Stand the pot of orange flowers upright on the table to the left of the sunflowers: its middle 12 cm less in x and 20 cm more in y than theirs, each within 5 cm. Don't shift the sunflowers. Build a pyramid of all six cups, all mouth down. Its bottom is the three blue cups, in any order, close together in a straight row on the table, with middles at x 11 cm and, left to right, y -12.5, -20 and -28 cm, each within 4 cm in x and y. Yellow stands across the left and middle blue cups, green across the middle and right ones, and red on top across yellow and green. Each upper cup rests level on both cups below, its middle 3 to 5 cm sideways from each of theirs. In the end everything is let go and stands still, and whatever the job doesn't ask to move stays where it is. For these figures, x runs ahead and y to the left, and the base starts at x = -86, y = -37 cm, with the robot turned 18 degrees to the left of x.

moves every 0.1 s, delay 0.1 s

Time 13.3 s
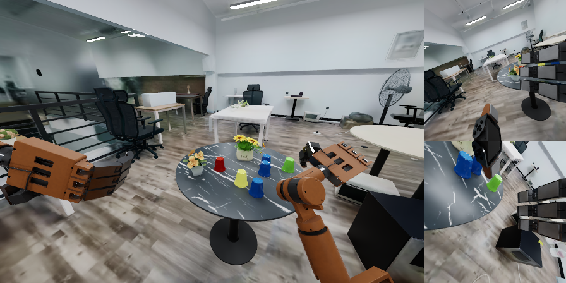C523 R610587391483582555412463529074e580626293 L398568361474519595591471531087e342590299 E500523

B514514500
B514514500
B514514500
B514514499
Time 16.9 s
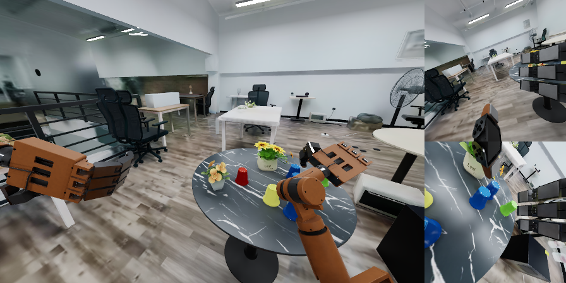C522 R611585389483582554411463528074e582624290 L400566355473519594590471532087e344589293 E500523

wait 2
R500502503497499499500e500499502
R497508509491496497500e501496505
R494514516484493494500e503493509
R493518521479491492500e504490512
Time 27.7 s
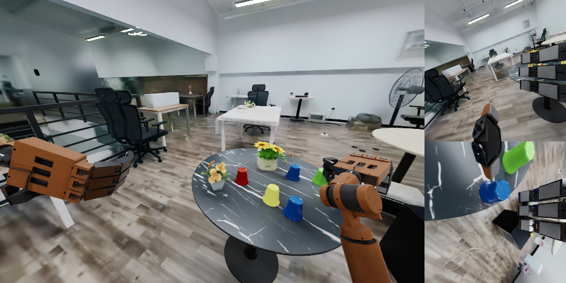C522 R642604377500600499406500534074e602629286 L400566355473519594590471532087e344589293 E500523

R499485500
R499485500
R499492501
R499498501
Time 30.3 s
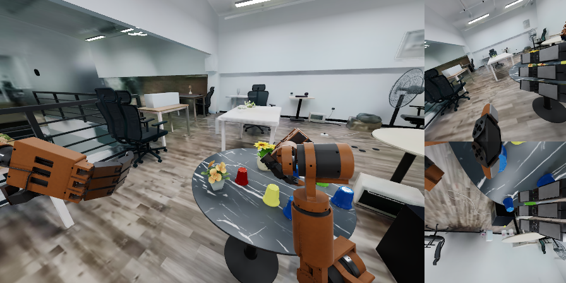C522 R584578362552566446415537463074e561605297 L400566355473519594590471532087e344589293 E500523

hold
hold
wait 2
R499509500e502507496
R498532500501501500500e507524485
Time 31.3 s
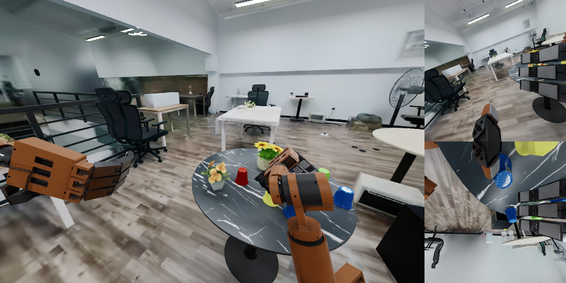C522 R581605360552566446415537463074e565620285 L400566355473519594590471532087e344589293 E500523

R498518495e504511488
R500503499
hold
hold
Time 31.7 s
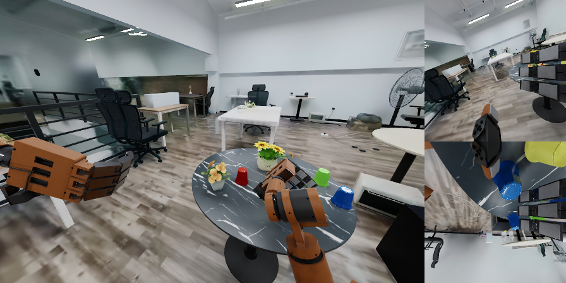C522 R580609359553565446415537462074e567625280 L400566355473519594590471532087e344589293 E500523

hold
R503502503500500500489
R506504505500500500489
R507504505500499500490e522502514
R506503505500500500487e526501517
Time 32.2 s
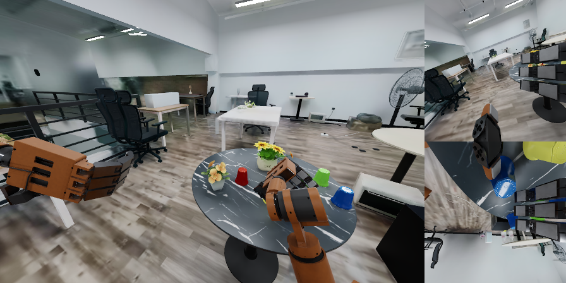C522 R582610360553565446415537462049e569625282 L400566355473519594590471532087e344589293 E500523

R503501503500500500492
R502500501500500500490
hold
hold
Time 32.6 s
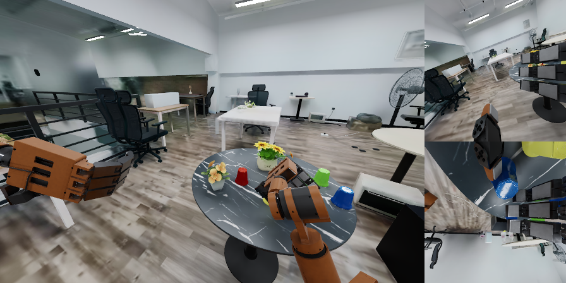C522 R583610361553566446415537462040e574625285 L400566355473519594590471532087e344589293 E500523

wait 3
R500498500
R500497500
R500492500e509494514
R500487499e512491519
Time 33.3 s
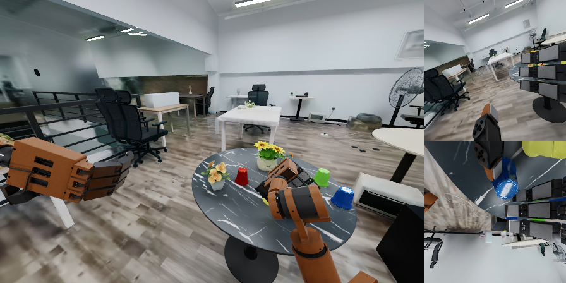C522 R583609361553566446415537462040e574624287 L400566355473519594590471532087e344589293 E500523

R500485500
R500486500
R500486500
R500486500e505489514
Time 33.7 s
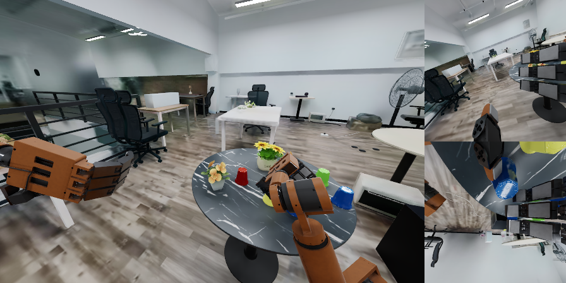C522 R583603361553565446415538463040e576620292 L400566355473519594590471532087e344589293 E500523

R500486500e506488516
R500489501
R500495501
hold
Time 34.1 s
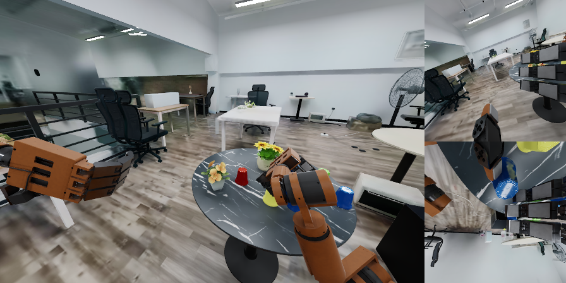C522 R583598361553566446415537463040e577617296 L400566355473519594590471532087e344589293 E500523

hold
hold
R508502506e504502500
R529505522499499500500e514505500
R555510539498499499500e525507501
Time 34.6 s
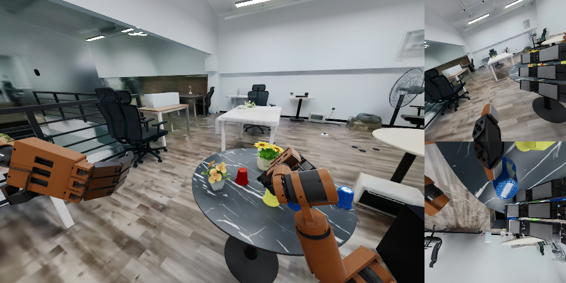C522 R588599365553566447416537461040e580618296 L400566355472519594590471532087e344589292 E500523

R573514545e532508500
R580514542e534508499
R572511532502501501500e530506498
R550507519503501502500e521504498
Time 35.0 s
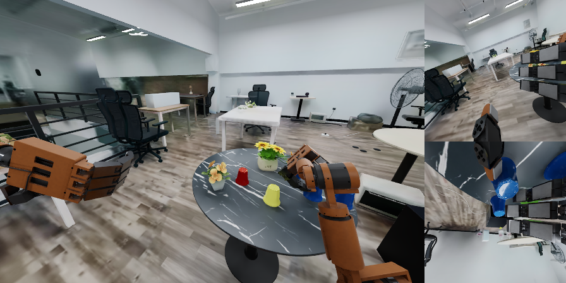C522 R620604383553565446416538462040e591620296 L400566355473519594590471532087e344589293 E500523

R521503506e509501499
R504501501
hold
hold
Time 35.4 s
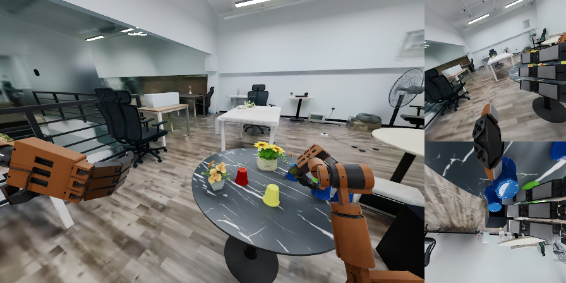C522 R625605384552566447415537463040e595621295 L400566355473519594590471532087e344589293 E500523

hold
R502505499
R504511498
R504513498
R503510499
R502509499
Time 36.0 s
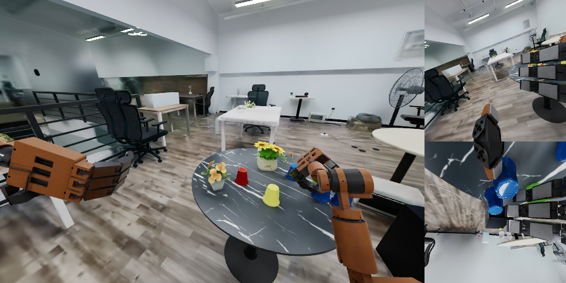C522 R626609384553566447415537462040e596623293 L400566355473519594590471532087e344589293 E500523

R501507500
R500505500
R500502500500500500516
R500501499499500500516
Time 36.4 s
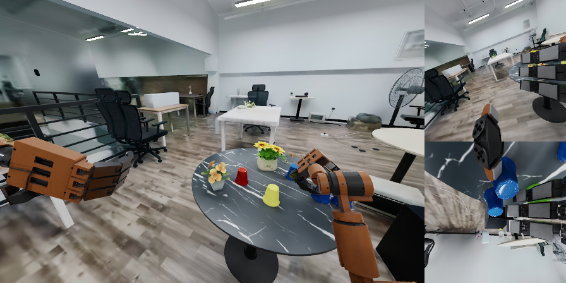C522 R627611384553567447415537462052e597624292 L400566355473519594590471532087e344589293 E500523

hold
hold
hold
hold
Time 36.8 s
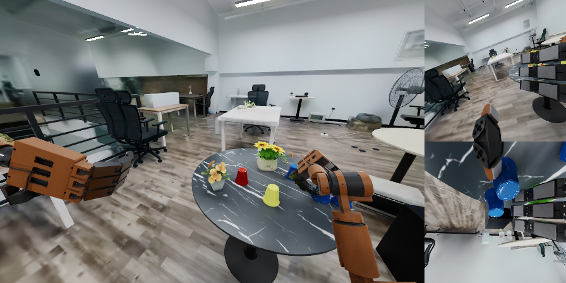C522 R627611383553566447415537462055e597625292 L400566355473519594590471532087e344589293 E500523

hold
R498501499500500500513
R497500497500500500513
R496497496500500500509
R496493496500500500507
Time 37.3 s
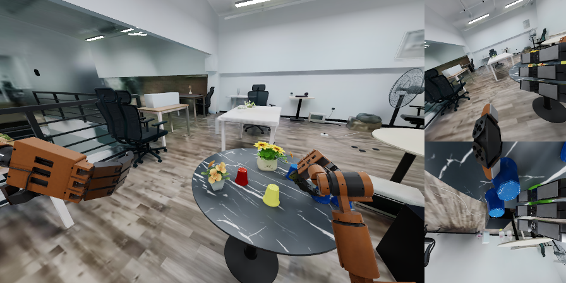C522 R626611383552566446415537462073e596624292 L400566355473519594590471532087e344589293 E500523

R497489497
R499487499
R500486500
R500486499
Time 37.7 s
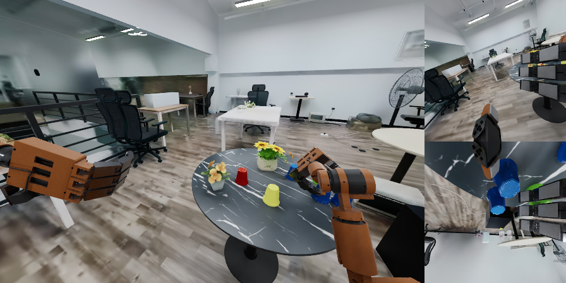C522 R625606382553566446415537462074e595623294 L400566355473519594590471532087e344589293 E500523

R500491499
R499491500
R499488500
R500486500
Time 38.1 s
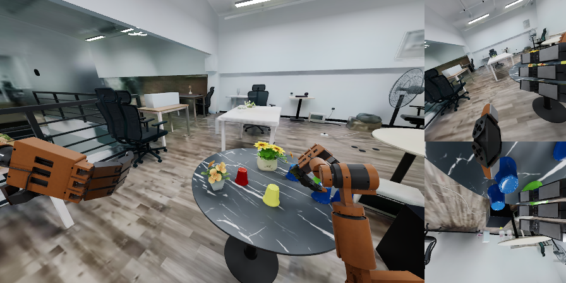C522 R625601382553566446415537462074e594620297 L400566355473519594590471532087e344589293 E500523

R500486500
R500491500
R500497499
hold
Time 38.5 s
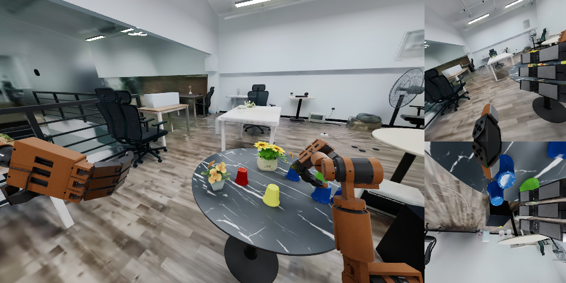C522 R625597382553566447415537462074e594617299 L400566355473519594590471532087e344589293 E500523

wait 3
R502498504502501501500e501499501
R508493514508504506500e504495505
R517485526515507512500e509490510
R525475536520508516500e513485514
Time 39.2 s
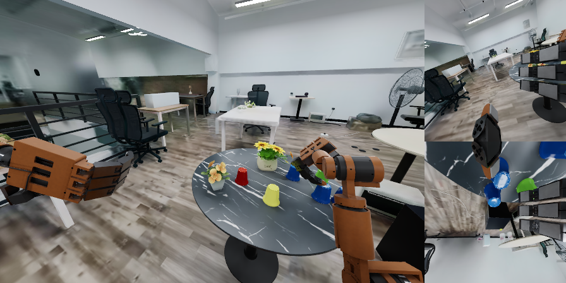C522 R627595387543577452410532471074e596615301 L400566355473519594590471532087e344589293 E500523

R530467541524508518500e515481516
R532462542526508519500e516480515
R532459539525507519500e516480514
R530459533523505516500e514481512
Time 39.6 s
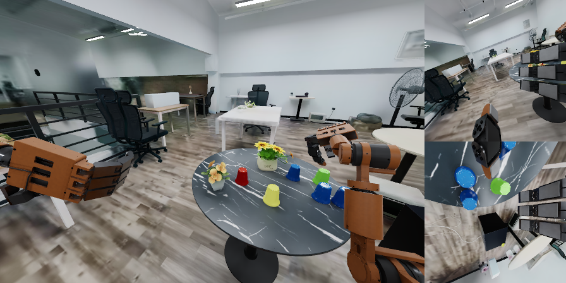C522 R639579405512598482401511490074e601608307 L400566355473519594590471532087e344589293 E500523

R524465524518503512500e511486509
R515477514511502507500e507491505
R506491505504501503500e503496502
R502498500
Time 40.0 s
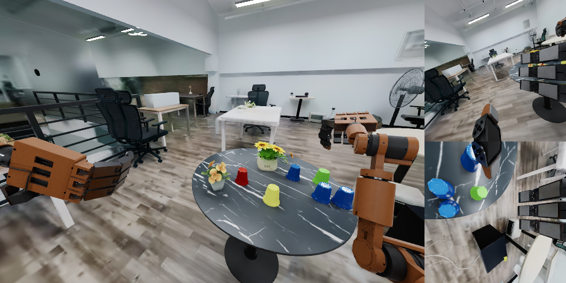C522 R647569412500600500400500495074e605603310 L400566355473519594590471532087e344589293 E500523

hold
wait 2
R500513502e499509495
R499543503e497527482
R497576501500501500500e494546466
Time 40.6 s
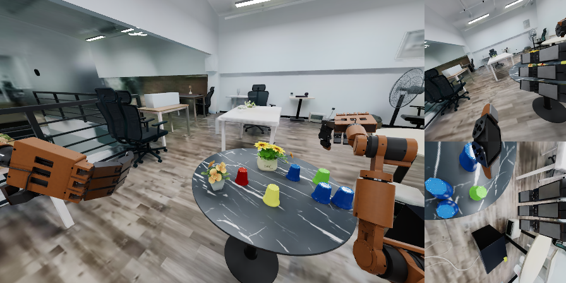C522 R647576413500600501400500495074e605609305 L400566355473519594590471532087e344589293 E500523

R495591496e492551455
R494586490e492545454
R495558490499499499500e495529467
R499524495e498511486
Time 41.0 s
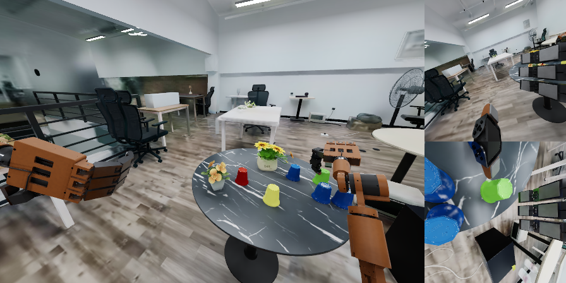C522 R644610410500600500400500495074e602624292 L400566355473519594590471532087e344589293 E500523

R500505499
hold
hold
hold
R503502502500500500488
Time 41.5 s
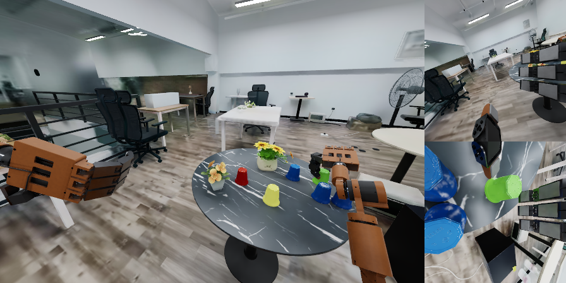C522 R644611410500600500400500495074e602626289 L400566355473519594590471532087e344589293 E500523

R505503504500500500488
R504503502
R504502502500500500488
R505502503500500500489
